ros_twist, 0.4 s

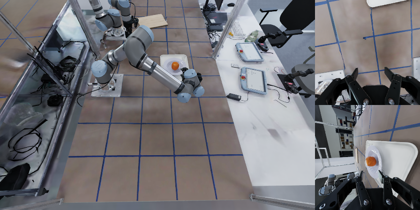R 644 -315 121, -23 89 -38, 9 -37 -92, 50. L 186 53 176, 0 0 -100, -14 -99 0, 81. Camera 420 -1115 1005, 2 48 -88, 100 -1 2

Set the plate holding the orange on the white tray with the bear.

right_twist: {linear: {x: 0.001, y: 0.000, z: 0.004}, angular: {x: 0.00, y: 0.00, z: 0.00}}
right_gripper: {position: 0.050}
left_twist: {linear: {x: 0.000, y: 0.000, z: 0.000}, angular: {x: 0.00, y: 0.00, z: 0.00}}
left_gripper: {position: 0.081}
